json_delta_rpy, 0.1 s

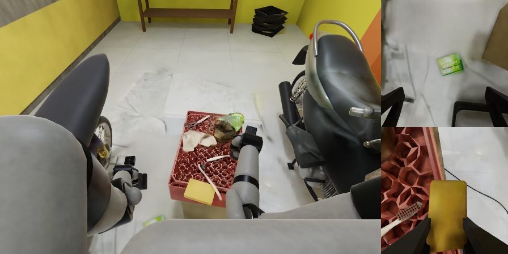R 540 -167 661, 43 -17 -89, -37 -93 0, 29. L 476 319 526, 34 4 -94, 10 -99 -1, 89. Base. Camera 65 58 1333, 69 0 -72, 0 -100 0

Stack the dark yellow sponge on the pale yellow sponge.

{"right": {"position": {"x": 1.1, "y": -0.5, "z": 0.8}, "rotation": {"roll": 0.0, "pitch": -0.2, "yaw": 0.0}, "grip": 0.28}}
